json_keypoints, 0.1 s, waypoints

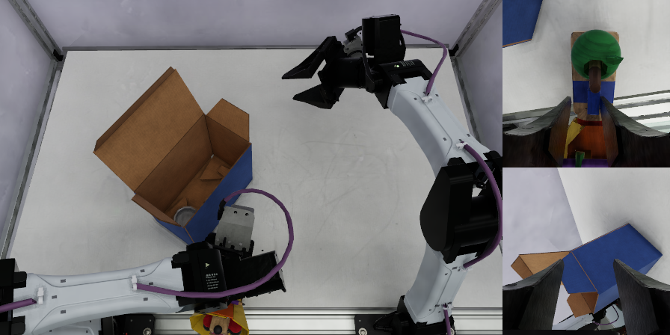R 471 -87 215, 44 73 -52, -28 -44 -85, 56. L 107 53 105, 47 -5 -88, -19 -98 -4, 32. Camera -25 -3 869, 42 1 -91, 0 -100 -1
{"right": {"points": [418.8, -174.8, 277.8, 481.8, -70.2, 247.3, 460.5, -103.5, 182.8]}, "left": {"points": [50.2, 59.4, 210.7, 101.9, 27.8, 104.0, 111.7, 78.3, 106.2]}}

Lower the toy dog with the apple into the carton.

{"right": {"points": [422.2, -173.6, 282.9, 484.8, -68.1, 254.0, 464.4, -101.7, 188.4]}, "left": {"points": [50.1, 56.6, 210.8, 100.0, 20.6, 104.6, 110.5, 71.3, 105.0]}}
